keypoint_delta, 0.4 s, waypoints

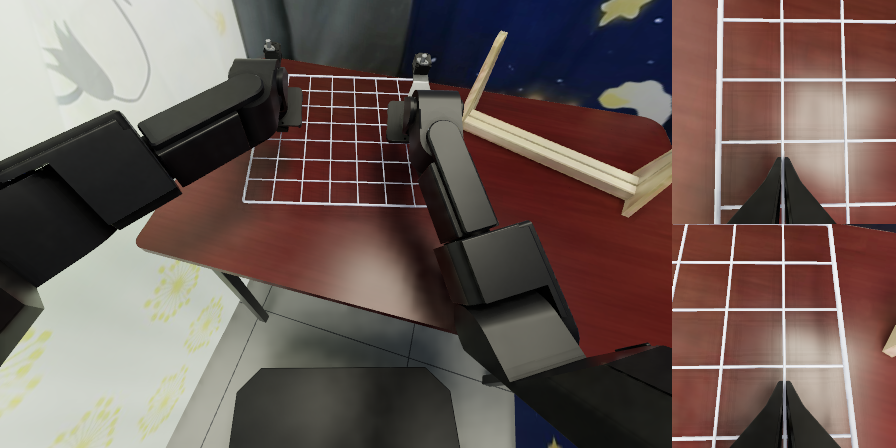R 141 418 469, 0 76 65, 100 1 -2, 2. L -108 410 472, 0 87 49, 100 1 -2, 2. Base. Camera 476, 0 86 51, 100 0 0

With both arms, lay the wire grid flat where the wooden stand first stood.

R476510545513500501503500499 L477510540501500499511500501 B500500500
